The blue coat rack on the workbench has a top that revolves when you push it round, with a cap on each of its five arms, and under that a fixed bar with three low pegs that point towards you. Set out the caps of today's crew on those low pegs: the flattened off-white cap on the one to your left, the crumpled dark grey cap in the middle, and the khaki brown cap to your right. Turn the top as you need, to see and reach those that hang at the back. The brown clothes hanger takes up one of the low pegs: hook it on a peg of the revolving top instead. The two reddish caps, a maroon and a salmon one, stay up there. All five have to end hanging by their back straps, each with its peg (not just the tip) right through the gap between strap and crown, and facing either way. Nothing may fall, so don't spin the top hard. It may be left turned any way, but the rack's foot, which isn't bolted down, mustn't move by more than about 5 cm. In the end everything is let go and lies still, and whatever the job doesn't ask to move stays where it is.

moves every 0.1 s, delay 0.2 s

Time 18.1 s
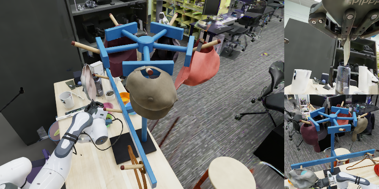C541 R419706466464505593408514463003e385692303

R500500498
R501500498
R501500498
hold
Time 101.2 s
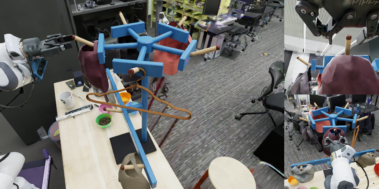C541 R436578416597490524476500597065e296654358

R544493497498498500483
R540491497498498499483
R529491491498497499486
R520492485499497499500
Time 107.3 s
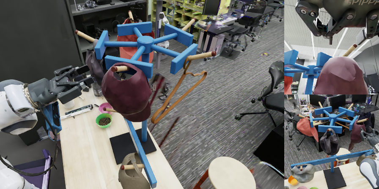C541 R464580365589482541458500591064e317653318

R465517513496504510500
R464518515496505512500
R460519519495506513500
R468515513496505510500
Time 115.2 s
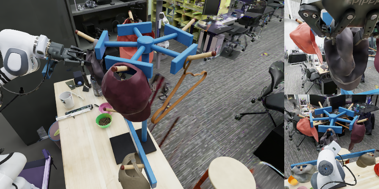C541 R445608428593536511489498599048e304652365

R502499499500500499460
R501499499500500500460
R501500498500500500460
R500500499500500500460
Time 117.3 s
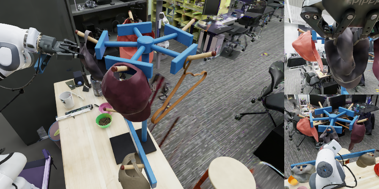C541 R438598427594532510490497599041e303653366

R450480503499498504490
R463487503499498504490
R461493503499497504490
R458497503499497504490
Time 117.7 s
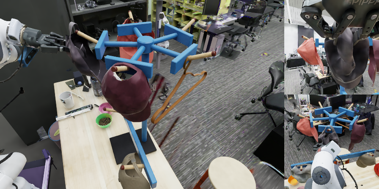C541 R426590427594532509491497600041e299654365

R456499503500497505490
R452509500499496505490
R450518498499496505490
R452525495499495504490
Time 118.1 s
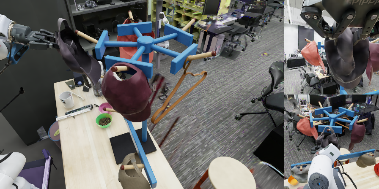C541 R416587428594532509491497600041e295655364

R467538488499494504490
R483547482498493504490
R496553479498492504490
R500542484499493503490
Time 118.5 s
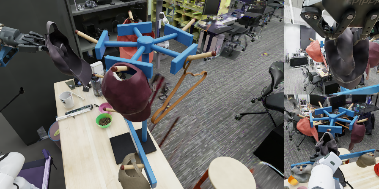C541 R405592426594533512488497599041e287658361

R502543485499492503490
R501543485499491502490
R502547483499490502490
R499538487500491502490
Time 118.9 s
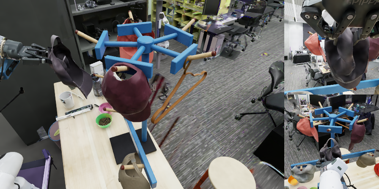C541 R407603420592535515484498599041e280662354

R498540487500491502490
R499541487500490501490
R501546485499490501490
R498537489499491501490
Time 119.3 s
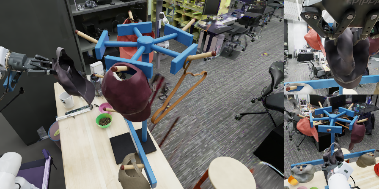C541 R410612415591536520479499598041e276664349

R498539488500491502490
R499540488500490502490
R501544485500489501490
R499535490500491501490
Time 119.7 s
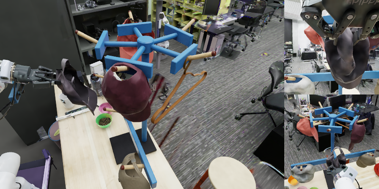C541 R413624410590537525473499596041e273667341

R499537489500491501490
R499538489500490501490
R500542487500489501490
R498534491500491501490
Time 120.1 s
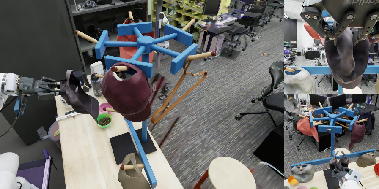C541 R416634404588538529468500595041e271670335

R498535491500490501490
R499537490500490501490
R502541488500489501490
R499532492500491501490
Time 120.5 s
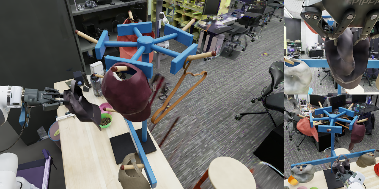C541 R419644399586539534463500593041e271672329

R502534496501491501490
R505535499501492501490
R508539499500492501490
R513541503500492501490
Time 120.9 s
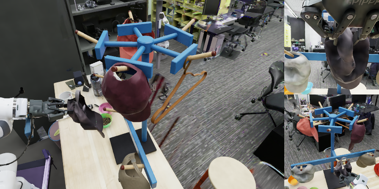C541 R422654395583540538458500591041e272674323

R516539508500493501490
R517535512501494500490
R513524513501495500490
R512520513500496501490
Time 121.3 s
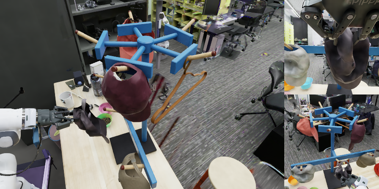C541 R426666393582540541455501589041e274673320

R510515512500496501490
R510513512500497501490
R509512511500497500490
R508511511501497500490
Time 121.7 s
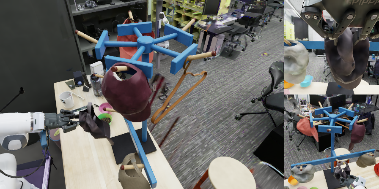C541 R431672395581540542454500589041e278669320

R506510510501497500490
R505509509500497501490
R505509509500496501490
R505508509500496501490
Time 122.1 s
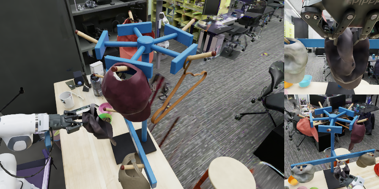C541 R433676396582540542454500589041e280667321

R503506509501496500490
R501504508501497500490
R500502508500497500490
R499501507
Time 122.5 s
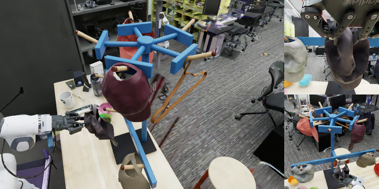C541 R435678397581540542454500589041e282665322

R498501507
R498500507
R498500506
R499500504
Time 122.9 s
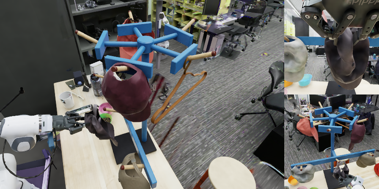C541 R435678397581540543453501588041e283665322

hold
hold
hold
hold
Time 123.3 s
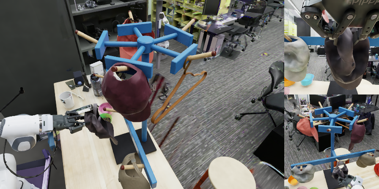C541 R435678399580540544451501587041e283665321

hold
R508501504501501500490
R516502508501502499490
R523506511
R528510513
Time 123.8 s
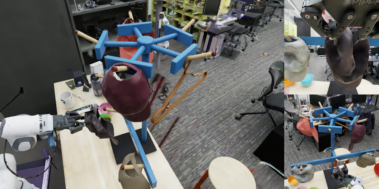C541 R435678399580539545451500587041e284664321

R531512514
R532513514
R533514514
R533514514
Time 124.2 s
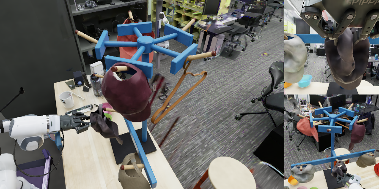C541 R442682402581539544452501588041e291659325

R533514514
R532513513
R525509511
R521508509
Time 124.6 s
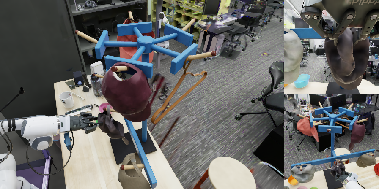C541 R450687405581539543453500588041e301653329

R518506508
R515506507
R512504506
R510503505
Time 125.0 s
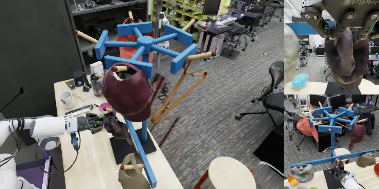C541 R456691407581539543453500588041e309650333

R509503505
R508503504
R508503504
R508504504
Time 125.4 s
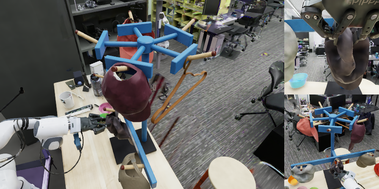C541 R458694408581539543453500588041e313649334

R507502504
R505500503
R503498503
R502497503
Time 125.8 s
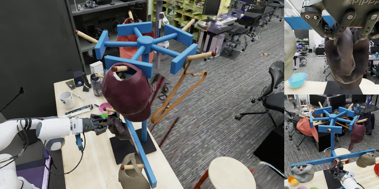C541 R460695409581539543453500588041e316648335

R501497503
R501497502
R501497502
R501498501
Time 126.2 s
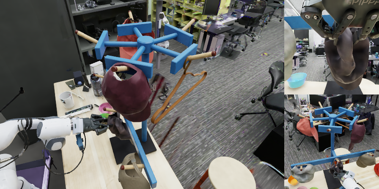C541 R460696409581539543453500588041e316648335

hold
hold
hold
hold
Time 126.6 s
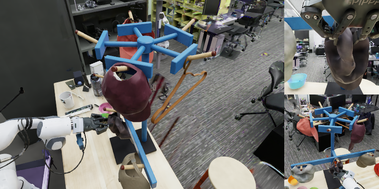C541 R461695409581539544453500588041e317648335

hold
hold
R499500500501501500524
R499500500501501500524
R499500500501501500524
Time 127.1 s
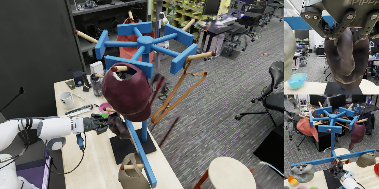C541 R461695409581539544453500588041e317648335

R499500500501501500517
R499501500500501500508
hold
hold
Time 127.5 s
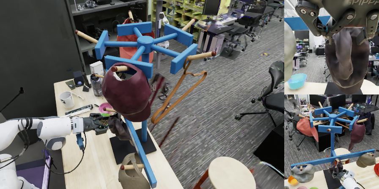C541 R461695409581538544453500588065e317648335

R500502498
R500502498
R500502499
hold
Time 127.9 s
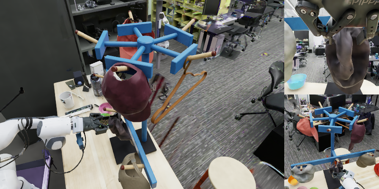C541 R461694409582538543453500588065e316648336

hold
R488494494
R476487488
R465482482
R456479478
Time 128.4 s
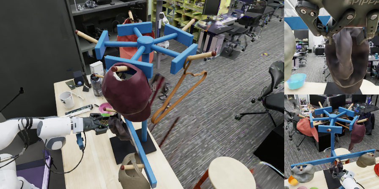C541 R460694409582538543454501589065e315649336

R450479475
R448480474
R459488480
R462490482
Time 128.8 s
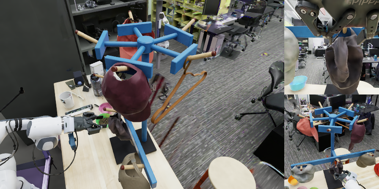C541 R452687404583537543454501589065e304652331

R465493484
R468493485
R475496488
R477497489
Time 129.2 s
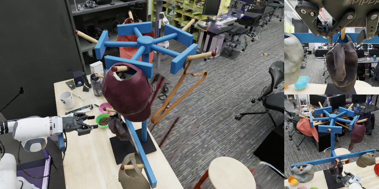C541 R443682400583537543454501589065e292658326

R479498490
R481499491
R482499491
R483499492
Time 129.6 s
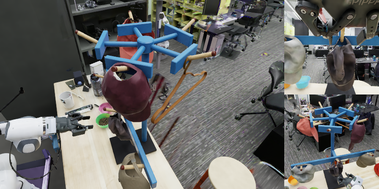C541 R438680397583537543454501589065e286662323

R484499492
R484499492
R485500492
R487501494
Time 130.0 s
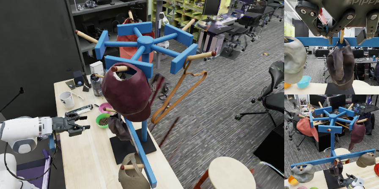C541 R436679396583537543454500589065e283665322

R490503495
R492504496
R493505497
R494504497
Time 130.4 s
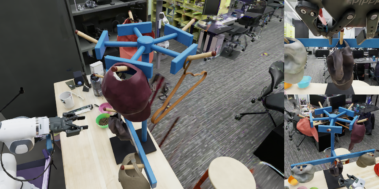C541 R434678395583537543454500589065e280667321

R494504497
R494502497
R496501498
R497501499
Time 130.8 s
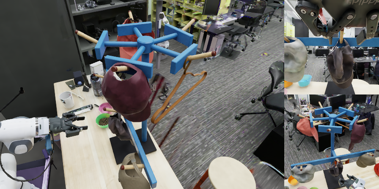C541 R433678395582538543454500589065e280668320

hold
hold
hold
hold
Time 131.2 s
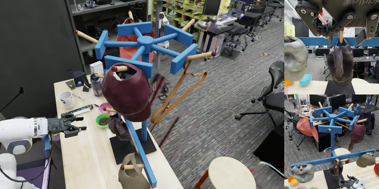C541 R432679394582538543453500589065e278669320

hold
hold
hold
hold
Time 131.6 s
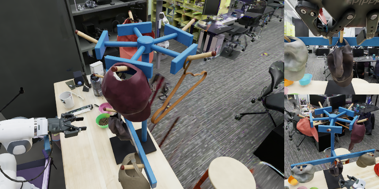C541 R432679394582539543453500589065e278669320

hold
hold
hold
hold
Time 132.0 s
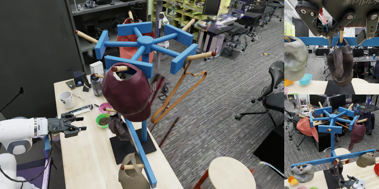C541 R432679394582539543453500589065e278669320

hold
hold
hold
hold
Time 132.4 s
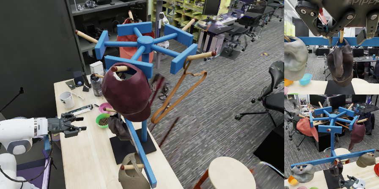C541 R432679394582539543453500588065e278669320

hold
hold
R501498500
R501498500
done
